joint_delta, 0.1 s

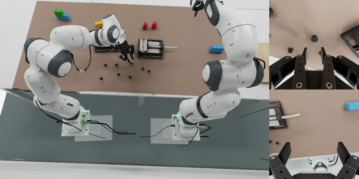R joints 0 -2 -1 -92 -1 86 7, 527 -405 353, -8 -1 -100, -12 -99 2, 88. L joints -18 12 -21 -123 -35 124 -60, 379 14 61, -38 -42 -83, 74 -67 0, 34. Camera -206 -27 1177, 31 0 -95, 4 -100 1

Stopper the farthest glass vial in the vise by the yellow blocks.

L498505498503490507490499
